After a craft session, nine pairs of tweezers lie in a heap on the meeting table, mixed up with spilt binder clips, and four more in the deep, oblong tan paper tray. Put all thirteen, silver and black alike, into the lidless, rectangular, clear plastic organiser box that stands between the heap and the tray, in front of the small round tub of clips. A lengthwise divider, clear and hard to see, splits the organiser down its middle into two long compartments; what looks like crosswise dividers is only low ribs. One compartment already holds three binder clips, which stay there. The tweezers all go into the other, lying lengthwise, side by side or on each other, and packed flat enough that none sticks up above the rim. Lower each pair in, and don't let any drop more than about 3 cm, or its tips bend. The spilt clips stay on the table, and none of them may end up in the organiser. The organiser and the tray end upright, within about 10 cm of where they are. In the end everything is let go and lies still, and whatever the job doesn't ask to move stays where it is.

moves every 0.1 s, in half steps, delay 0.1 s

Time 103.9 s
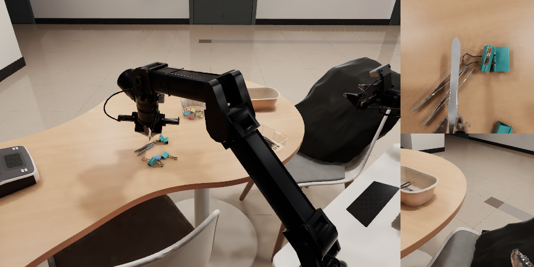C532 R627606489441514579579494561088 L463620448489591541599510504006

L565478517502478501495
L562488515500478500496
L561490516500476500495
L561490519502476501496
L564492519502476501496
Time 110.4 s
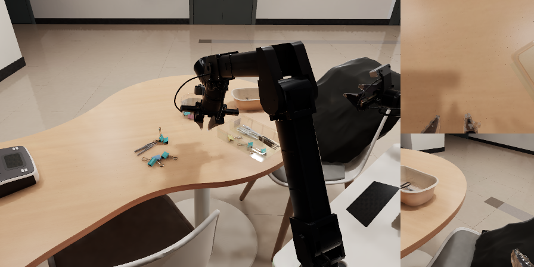C532 R627606489441514579579494561088 L498619452483593534599515507019

L435498486499534504500
L441502482499532504500
L437502480498532506500
L436500481501534506500
L442500484499532504500
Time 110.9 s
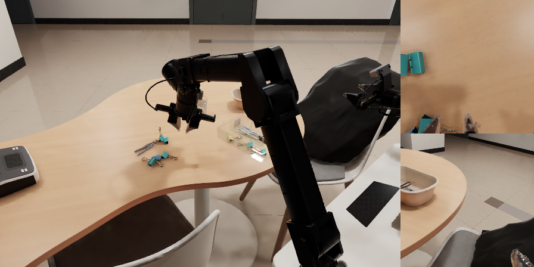C532 R627606489441514579579494561088 L484620448488592537597518486019

L439502481499532504500
L437502480501534506500
L445504483502534504500
L443508482502532504500
L451512485500530503500
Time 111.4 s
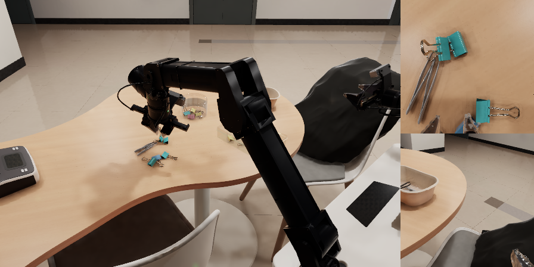C532 R627606489441514579579494561088 L466620443494591540590523462019

L460512487500526503500
L471508488502522501500
L479506491503518502500
L482506494503514502500
L485506496503512502500
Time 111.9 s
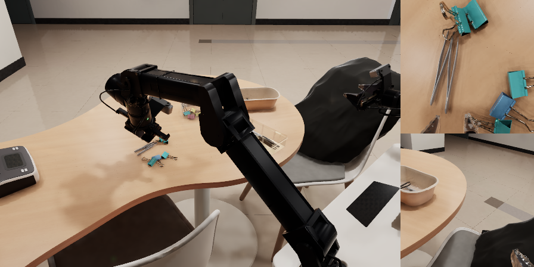C532 R627606489441514579579494561088 L457623440497591542583526450019

L487504497503510500500
L490502497503508500500
L492504497503508500500
L491504498503508500500
L491502498503508500500
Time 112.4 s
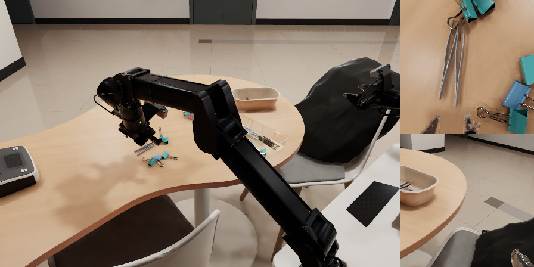C532 R627606489441514579579494561088 L453624439498590543579528445019

L497502498501506498500
hold
L504498501
L504498501
L504498501
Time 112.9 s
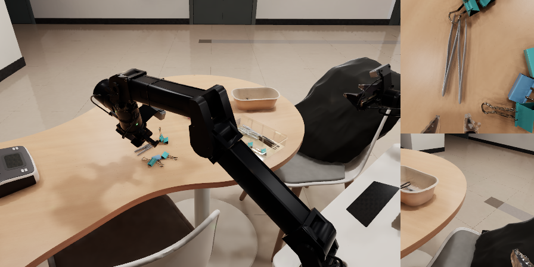C532 R627606489441514579579494561088 L452625439499590543578528444019

L503500502
L503500502
L504498501
L504498501
L504498501
L504498501
L504498501
L503496502
L503496502
L503496502
L503498502
L503498502
L506514515501500498494
L509530527501498498494
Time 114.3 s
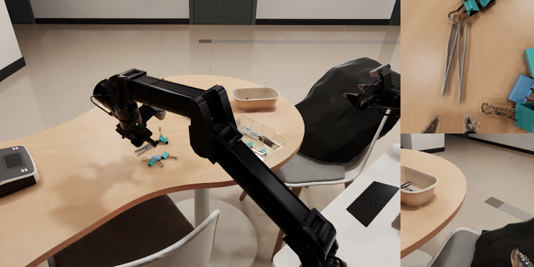C532 R627606489441514579579494561088 L452625439499590543578528444017

L510540533
L510540533
L503536522501498498500
L497532513
L496526505500498497500
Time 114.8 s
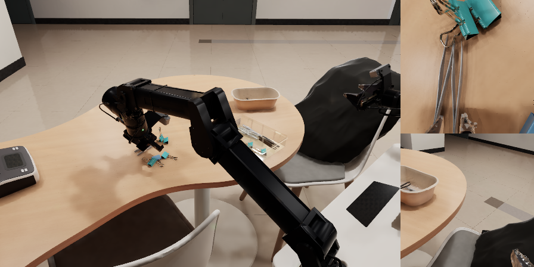C532 R627606489441514579579494561088 L454634445500590543578527444014

L499520502
L500510500
L500510500
L501510498496498499487
L501510496496498499487
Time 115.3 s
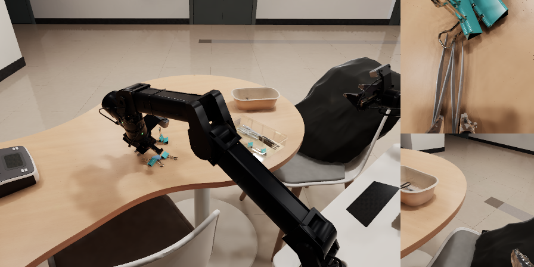C532 R627606489441514579579494561088 L453636446500590544578527444005

L501508496
L501508496
L502508494
L495500486
L488490476
L488476476499500502496
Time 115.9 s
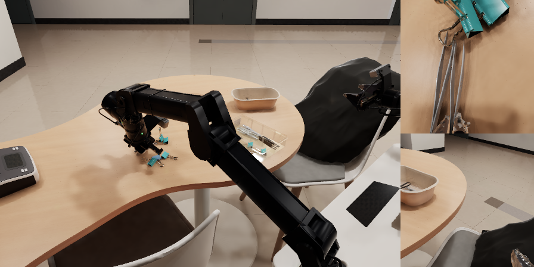C532 R627606489441514579579494561088 L453636444500590543579526444005

L489464482503500502496
L496452492505500504496
L500442500506500505496
L503440502508502506496
L505442504508502506496
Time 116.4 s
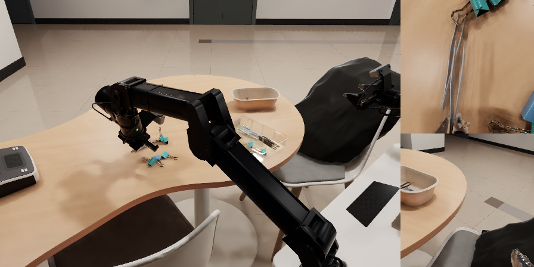C532 R627606489441514579579494561088 L451628441497590544579529446005

L505460504505502504496
L505480504
L506490502
L504494501
L503494502
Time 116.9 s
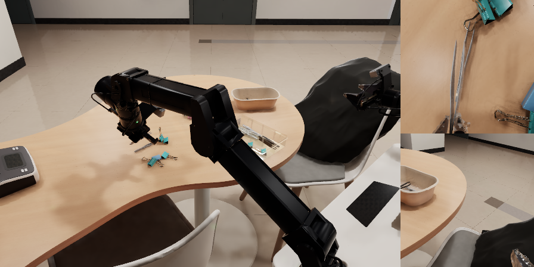C532 R627606489441514579579494561088 L451623441495589546578532446005

L503494502
L503494502
L505496504
L503496502
L503498502
L503500502
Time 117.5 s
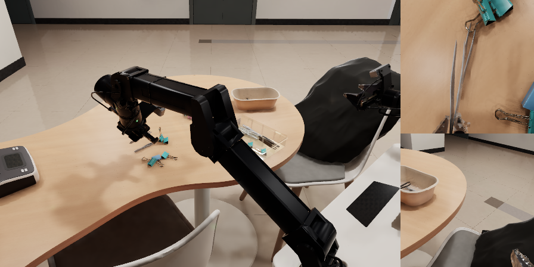C532 R627606489441514579579494561088 L451623442495589546578532446005

L503500502
L503500502
L503500502
hold
hold
hold
L503500502
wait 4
L528490493501488496496
L555478487499478492496
L538466499502482497496
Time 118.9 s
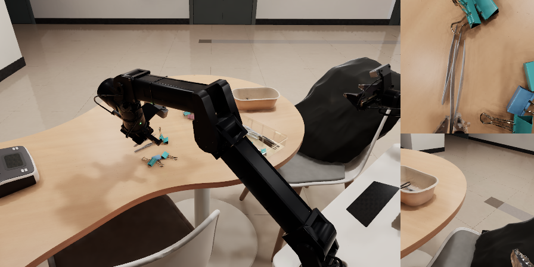C532 R627606489441514579579494561088 L456624440498590544581527448005

L536466509504478501496
L552486502499472494496
L554486501498470493496
L557482514501470496496
L559488512501468496496
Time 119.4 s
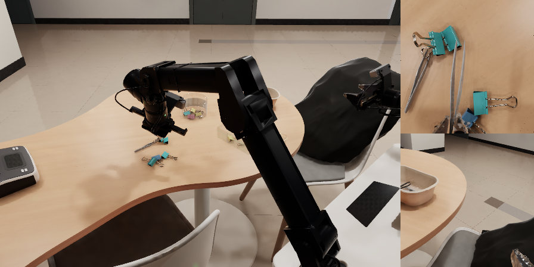C532 R627606489441514579579494561088 L472620442496590543591522464005

L553492510499468494496
L553490513502468494496
L557490511502466494496
L553490510501468496496
L556490512501468496496
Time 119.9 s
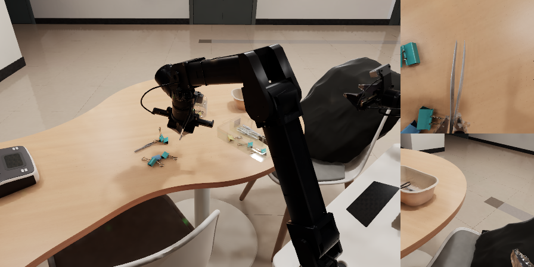C532 R627606489441514579579494561088 L488619444493591540598515484005

L559492512501466496496
L554492511501468496496
L554490511502468494496
L557490511502466494496
L551492509501466496496
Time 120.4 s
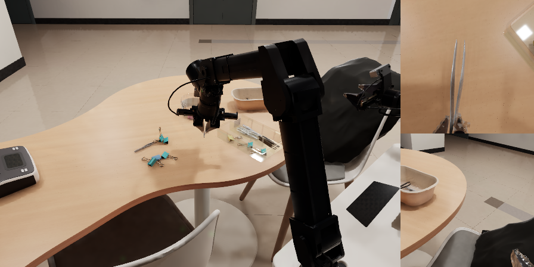C532 R627606489441514579579494561088 L505619447490593537600508506005

L556492512502466497496
L560494511502464497496
L554492511502468497496
L554492511504466495496
L557492508504464495496
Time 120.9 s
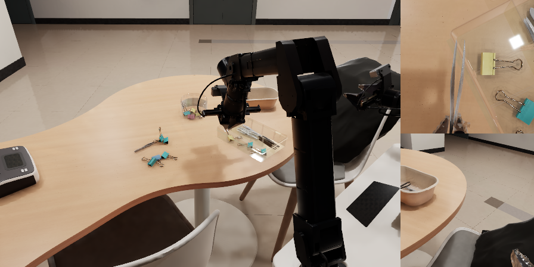C532 R627606489441514579579494561088 L521619451488593534596503527005

L554492506501466496496
L557492508501468496496
L558492509502464497496
L554498508501466498496
L556500510501466498496
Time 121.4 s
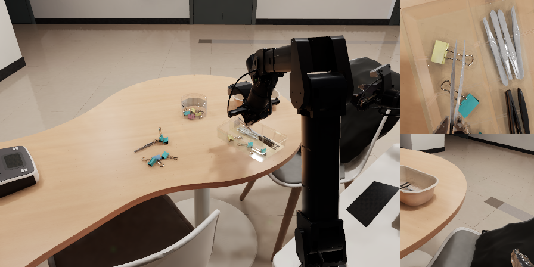C532 R627606489441514579579494561088 L536618453485593532589498546005

L556498510502464497496
L551498509502466497496
L551510509501466498496
L547522508501466498496
L538524506502470501496
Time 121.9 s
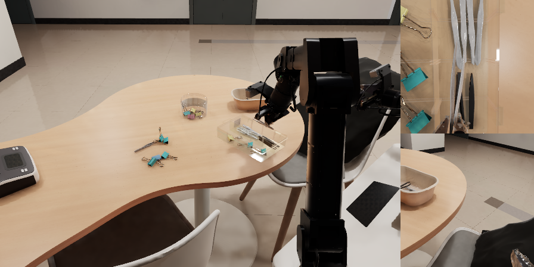C532 R627606489441514579579494561088 L552619456483594529576494565005

L514528505503480502496
L495530504504490505496
L486528505504494505496
L486524505502496507496
L488516506502496507496
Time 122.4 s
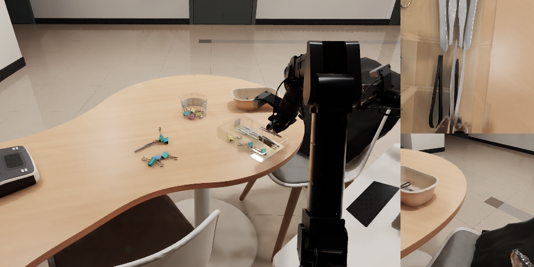C532 R627606489441514579579494561088 L557627456482594527570493571005

L489514504502496507496
L488514503501496506496
L488514503501496506496
L488516503502496504496
L488514503504496505496
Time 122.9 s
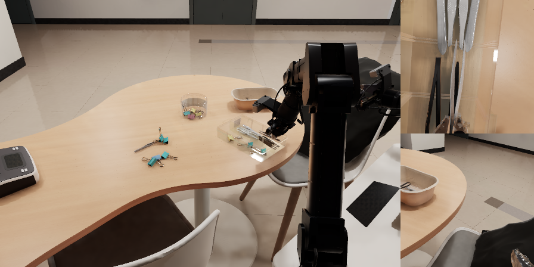C532 R627606489441514579579494561088 L557630456482594527570493571005

L489506504504496505496
L489500504502496504496
L489500502501496506496
L490500500501498506496
L489500502501498506496
L489500502501496506496
L489500502501496506496
L489500502501496506496
L487500500501496506496
L487500500
L489500502
L489500502
L489500502
L487500500501498506514
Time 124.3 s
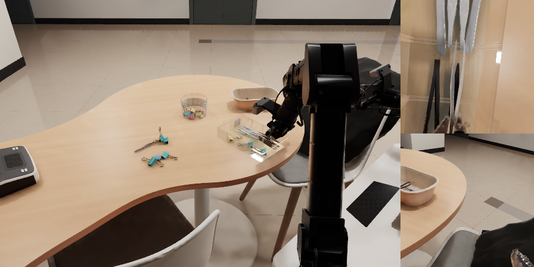C532 R627606489441514579579494561088 L557632456481594528570493571005

L487500500501498506510
L492468497502500504507
L498436493
L467422487500516507506
L435426483499530512506
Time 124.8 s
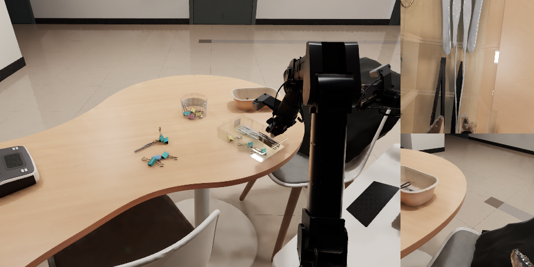C532 R627606489441514579579494561088 L556626455481594528571493570015

L415460483496534512500
L417486487496534512500
L430498489497532510500
L431494495500530510500
L427490497503530510500
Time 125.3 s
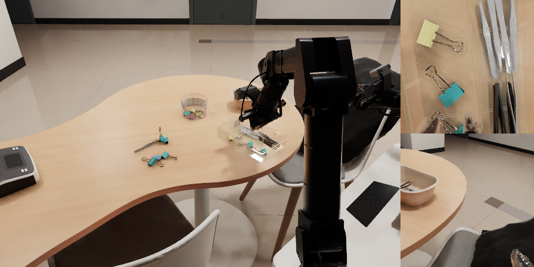C532 R627606489441514579579494561088 L538620452483594529586500550019

L428492495503530510500
L428492495503530510500
L427492497502532511500
L430492497502530511500
L428492495502530511500
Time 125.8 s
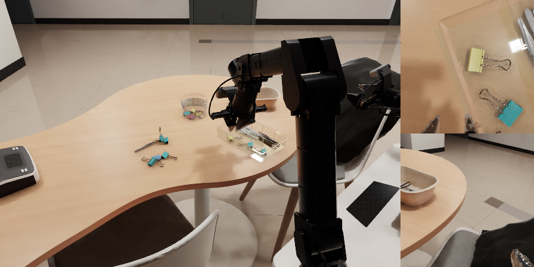C532 R627606489441514579579494561088 L522620450485593532595504532019

L426492499504532511500
L428494498503530510500
L428496498502530511500
L427496497502532511500
L432498496502530511500
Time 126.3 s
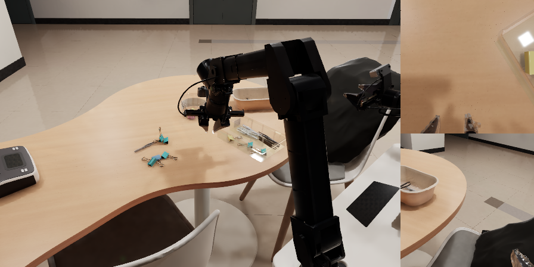C532 R627606489441514579579494561088 L503619448487592537599510508019

L429498494500530510500
L429496494500530510500
L434498495500530510500
L433500492502530511500
L430498492502532511500
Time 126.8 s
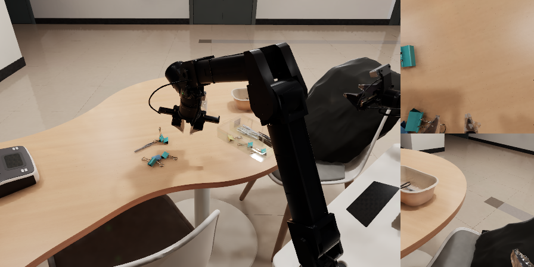C532 R627606489441514579579494561088 L487619446489591540598517490019

L432498493500530510500
L432500493500530510500
L433502492500530510500
L436502491501530508500
L437506490503528510500
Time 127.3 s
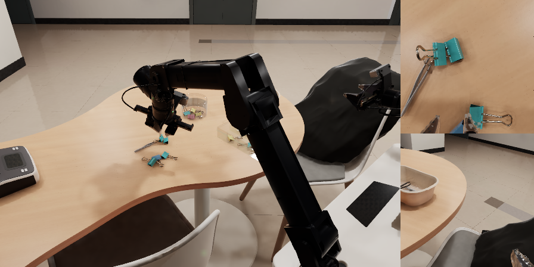C532 R627606489441514579579494561088 L469620444491590542592524469019

L446510492501526508500
L455508496501522508500
L465506496501520506500
L483502499500512503500
L488502499502510501500
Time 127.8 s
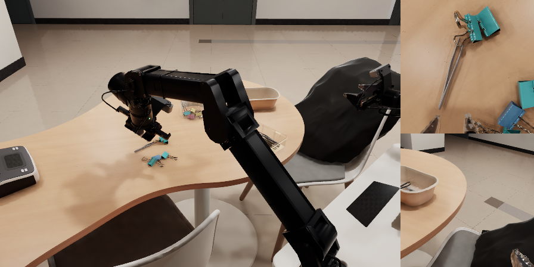C532 R627606489441514579579494561088 L456623442493589544584529454019

L484502498503510502500
L483504499503510502500
L482504497500508503500
L487502497500506503500
L490500500502506501500
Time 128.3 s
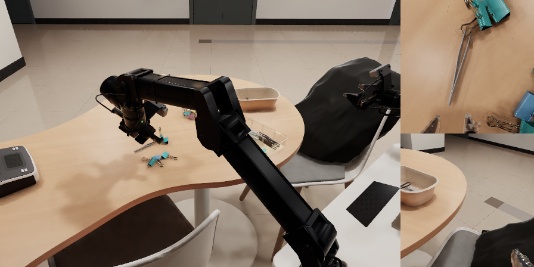C532 R627606489441514579579494561088 L453624442493589545580532449019

L487500500502506501500
L488502499502506501500
L494502498
hold
L502496501
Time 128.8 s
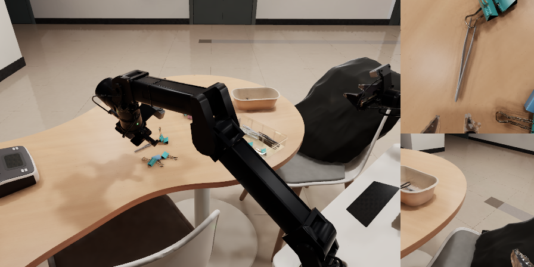C532 R627606489441514579579494561088 L450625442494589545578533447019

L502496501
L502496501
L502496501
L502496501
L502496501
L502496501
L502496501
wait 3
L502512514
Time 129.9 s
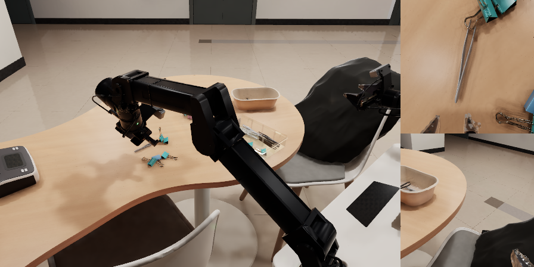C532 R627606489441514579579494561088 L450625442494589546578533447019

L504528528
L506540535502500501500
L506542538
L499536527
L496534515
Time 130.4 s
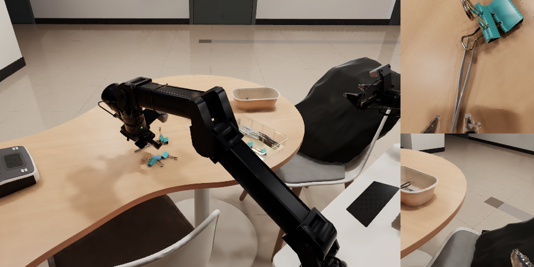C532 R627606489441514579579494561088 L452633448496588547577533446019

L494528505
L493524502499496502500
L494514501497496500495
L497510500497498500495
L500510497
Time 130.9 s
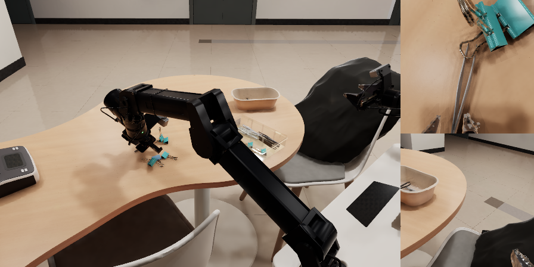C532 R627606489441514579579494561088 L452636449495588547578533447016

L500508497
L498508496
L498508496
L500510497
L500510497
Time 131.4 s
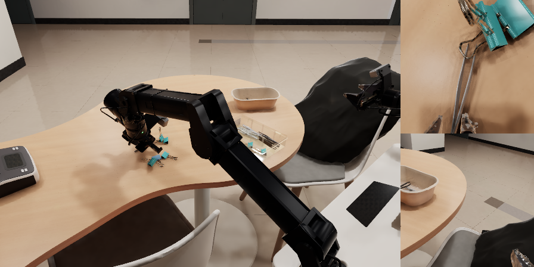C532 R627606489441514579579494561088 L452636449495588547578533447015

L500510497497498500485
L500510497497498500485
L497508498499498502496
L498508496
L500508497
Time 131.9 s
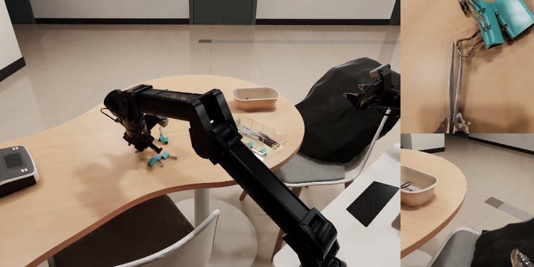C532 R627606489441514579579494561088 L452636449495588548578534447005

L491500486
L482492474
L479480469
L478472473500498503496
L491464486502500504496
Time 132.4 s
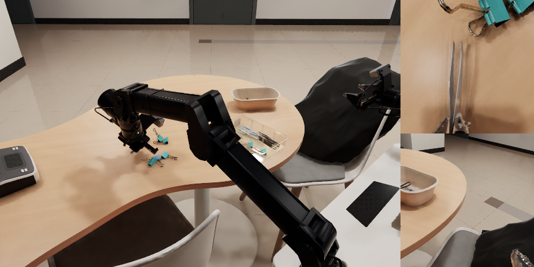C532 R627606489441514579579494561088 L448634444493588547579533448005

L501452496504502505496
L503438502507502508496
L502436504508502506496
L502460504505500504496
L503482502
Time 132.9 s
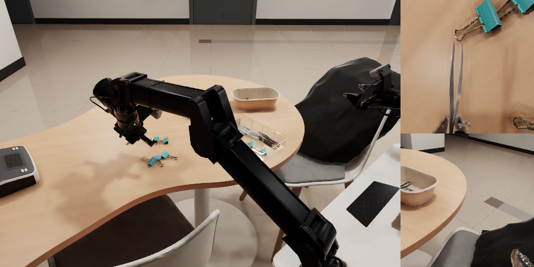C532 R627606489441514579579494561088 L447624444491586550577538449005

L502492501
L500492500
L499492502
L499492502
L499494502
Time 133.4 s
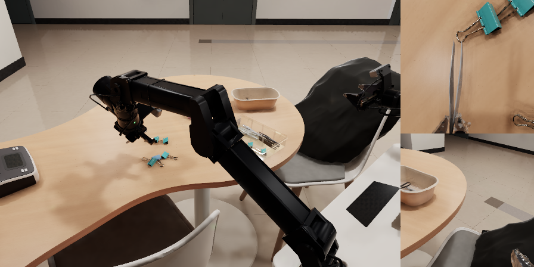C532 R627606489441514579579494561088 L448623444491586550577538449005

hold
L502496501
L502496501
L499496502
L498492503
L498490503
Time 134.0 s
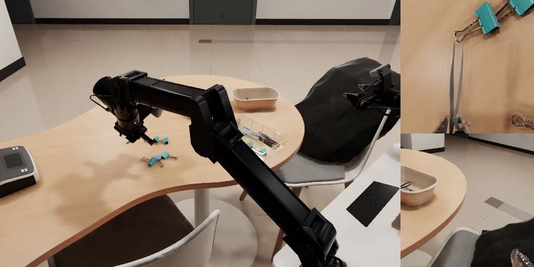C532 R627606489441514579579494561088 L448624443491587549577537448005

L499492502
L499494502
L500496503
L498492503
L498492503
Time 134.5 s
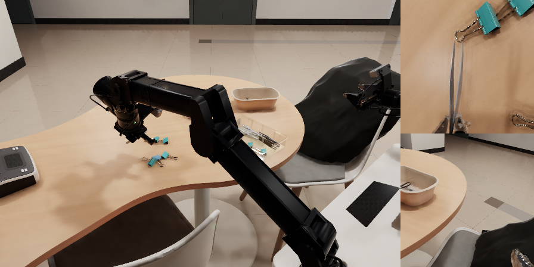C532 R627606489441514579579494561088 L448624443491587549577537449005

L499494502
hold
L500496503
L498492503
L498492503
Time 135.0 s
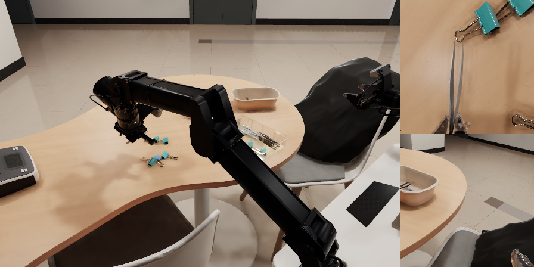C532 R627606489441514579579494561088 L448624443491587549577537449005

L526484505500490497496
L555476507498480493496
L542472512500482497496
L541470516501480498496
L552482504499474494496
L556484502498472493496
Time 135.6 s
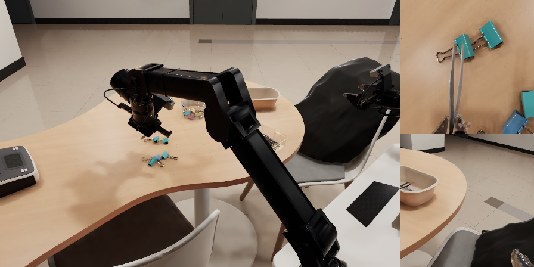C532 R627606489441514579579494561088 L459621444491588546585531457005

L560482513499472494496
L563488510499468494496
L558492506499470494496
L558490509499470494496
L561492509499468494496
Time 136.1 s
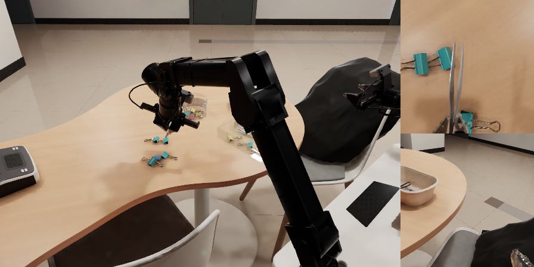C532 R627606489441514579579494561088 L478619447489591541594523476005

L558494506498470496496
L558492509500470497496
L561492509498466496496
L558492506501468496496
L562494505499468494496
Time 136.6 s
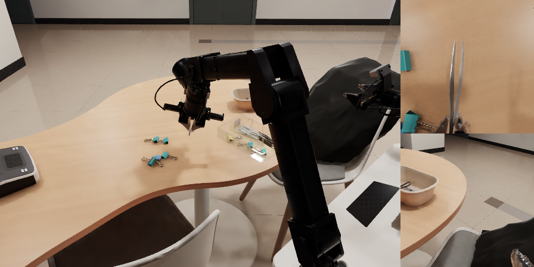C532 R627606489441514579579494561088 L495619449486593535598517496005

L564496506498468496496
L558496504500468497496
L563496503500468497496
L563496503498466496496
L559496502498468496496
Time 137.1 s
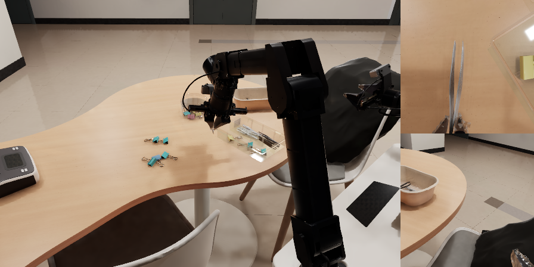C532 R627606489441514579579494561088 L510618451483594530598513515005

L562496502500468497496
L563494503500466497496
L559494502498468499496
L559494502500468500496
L560498503500466500496
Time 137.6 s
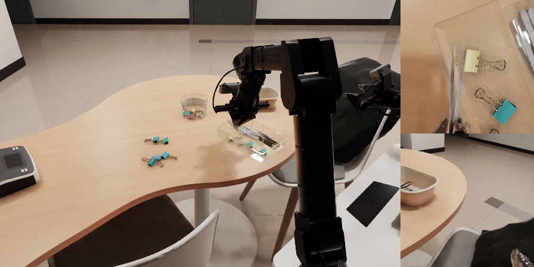C532 R627606489441514579579494561088 L528617452481595525592509538005

L558502504498468499496
L560502503498466499496
L560500503499464502496
L557500501499468502496
L556514502499468502496
